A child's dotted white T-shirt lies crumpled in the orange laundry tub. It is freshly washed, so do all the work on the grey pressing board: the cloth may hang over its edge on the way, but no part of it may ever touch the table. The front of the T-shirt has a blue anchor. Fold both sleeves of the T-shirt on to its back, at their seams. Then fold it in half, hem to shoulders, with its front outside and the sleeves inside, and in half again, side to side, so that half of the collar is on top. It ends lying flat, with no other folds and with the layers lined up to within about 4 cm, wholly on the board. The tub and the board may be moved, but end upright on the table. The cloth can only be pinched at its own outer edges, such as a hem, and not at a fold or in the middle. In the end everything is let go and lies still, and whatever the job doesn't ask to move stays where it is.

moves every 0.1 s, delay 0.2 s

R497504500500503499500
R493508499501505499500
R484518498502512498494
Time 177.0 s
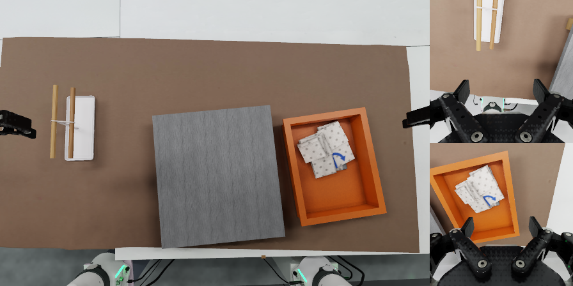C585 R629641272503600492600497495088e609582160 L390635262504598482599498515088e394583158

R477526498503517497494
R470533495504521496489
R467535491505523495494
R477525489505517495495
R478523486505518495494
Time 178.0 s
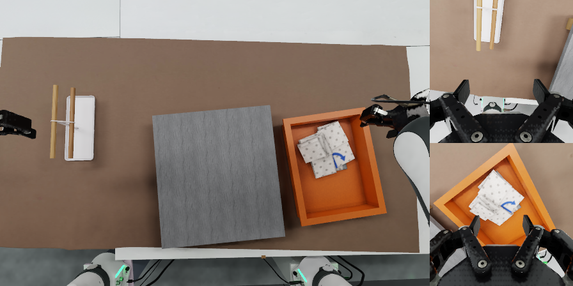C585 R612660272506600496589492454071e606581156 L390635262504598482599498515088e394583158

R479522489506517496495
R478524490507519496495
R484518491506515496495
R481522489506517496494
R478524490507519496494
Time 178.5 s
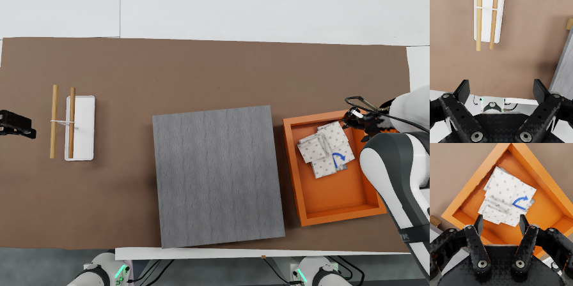C585 R603671271509600499575492435061e605581155 L390635262504598482599498515088e394583158

R484518491506516496495
R480521490506517496495
R478523491507519496495
R484518493506515497495
R482523494507516497495
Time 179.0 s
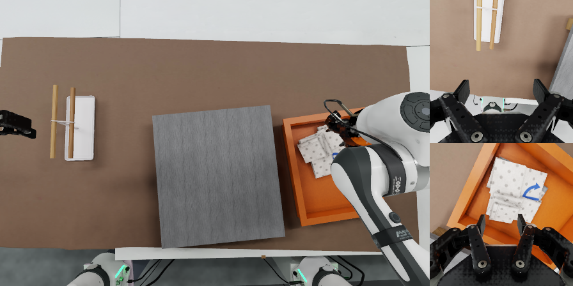C585 R595680269512599501559494419050e603581154 L390635262504598482599498515088e394583158

R483526495507516497500
R486523497506514498500
R489526497504510498500
R493525499503507498500
R496524501503506498500
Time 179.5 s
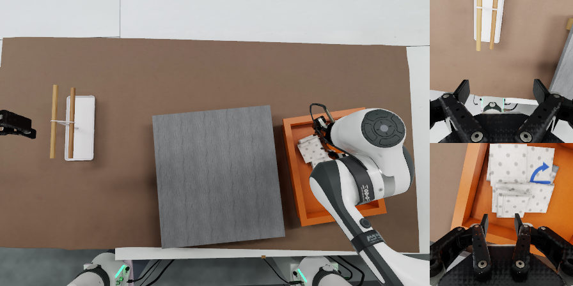C585 R588689267514599504543498410046e602581155 L390635262504598482599498515088e394583158

R497522502503504499500
R497518502503503499500
R498511501503502499500
R499508501502502498500
R499507501
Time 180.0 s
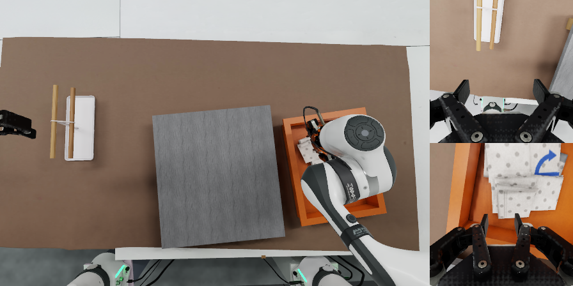C585 R586697267515599505538499408046e601582158 L390635262504598482599498515088e394583158

R499509501
R500510501
R500511501
R500509501
R500505502
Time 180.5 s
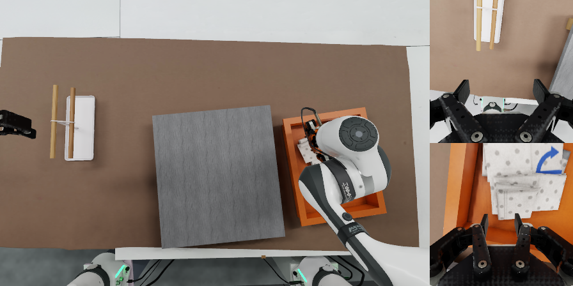C585 R586700267515599505537498407046e601582159 L390635262504598482599498515088e394583158

R500503502
hold
hold
hold
hold
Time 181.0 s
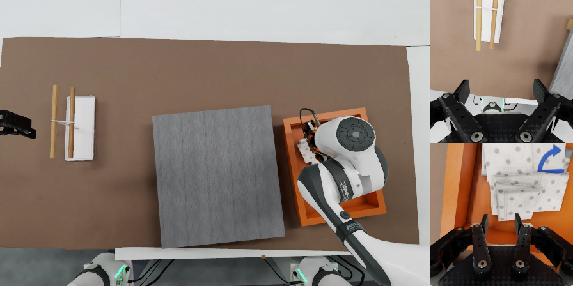C585 R586701267516599505537499407046e601582160 L390635262504598482599498515088e394583158

hold
hold
hold
hold
hold
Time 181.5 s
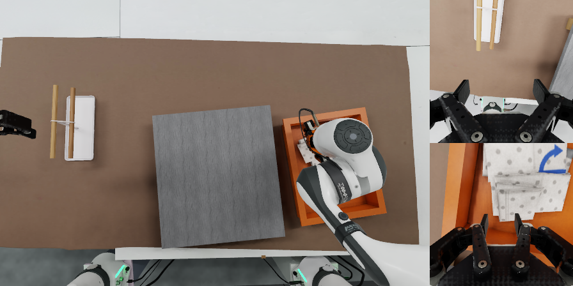C585 R586701267516598506537499407046e601582160 L390635262504598482599498515088e394583158

R501500500
R502501500
R503503500
R504505500
R505508501
R506509501
R507510502
R507511503
R508511503
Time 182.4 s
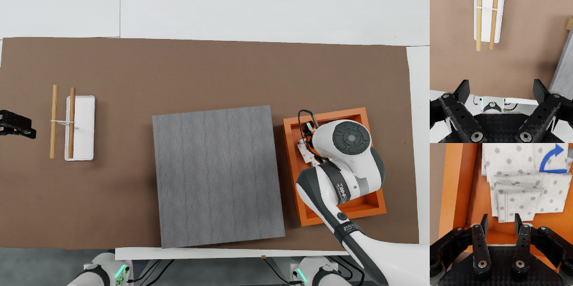C585 R586703267517598506537500407046e601583161 L390635262504598482599498515088e394583158

R508511503
R508511503
R508511503
R508510503
R508510503
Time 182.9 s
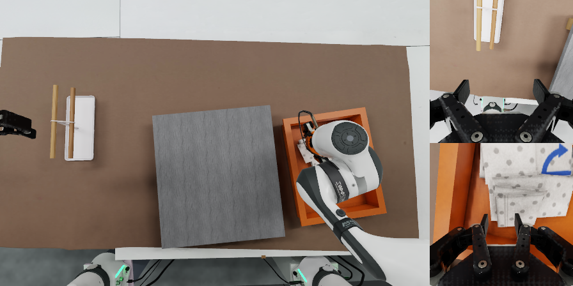C585 R588707267516598506538500407046e601583163 L390635262504598482599498515088e394583158

R508510503
R508511503
R508511503
R509511503
R509512502
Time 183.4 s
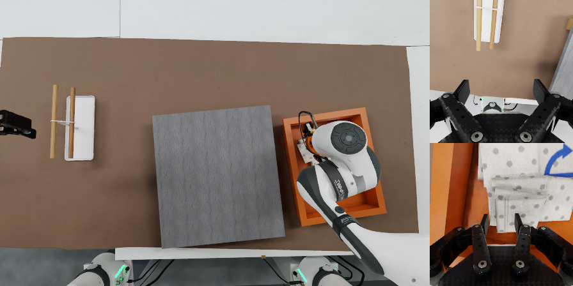C585 R589710268516598506538500407046e601584165 L390635262504598482599498515088e394583158

R510513502
R509514501
R510515501
R509515501
R509514500
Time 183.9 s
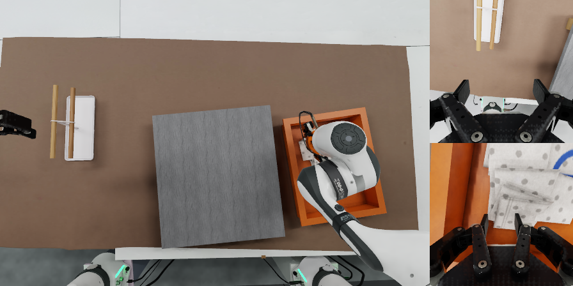C585 R590712268516598507538501407046e602584166 L390635262504598482599498515088e394583158

R500500500500500500500
hold
hold
hold
R501500499500500500460
